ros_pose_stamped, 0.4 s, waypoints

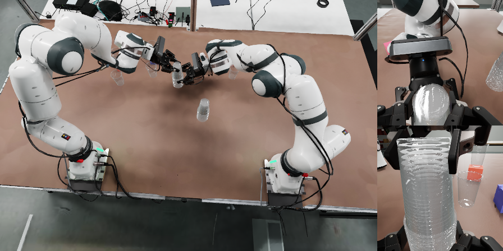R 502 88 68, -19 91 -36, 98 20 0, 69. L 501 79 171, -3 -85 -53, -100 3 1, 53. Camera -266 -20 1124, 39 1 -92, 7 -100 1
right_pose: {position: {x: 0.5016, y: 0.0880, z: 0.0681}, orientation: {x: -0.520, y: -0.638, z: -0.357, w: 0.441}}
right_gripper: {position: 0.0694}
left_pose: {position: {x: 0.5009, y: 0.0792, z: 0.1713}, orientation: {x: 0.611, y: -0.626, z: 0.335, w: 0.349}}
left_gripper: {position: 0.0534}

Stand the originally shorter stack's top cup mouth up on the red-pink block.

right_pose: {position: {x: 0.5032, y: 0.0881, z: 0.0679}, orientation: {x: -0.524, y: -0.635, z: -0.362, w: 0.438}}
right_gripper: {position: 0.0663}
left_pose: {position: {x: 0.4911, y: 0.0862, z: 0.2186}, orientation: {x: 0.611, y: -0.625, z: 0.337, w: 0.349}}
left_gripper: {position: 0.0528}
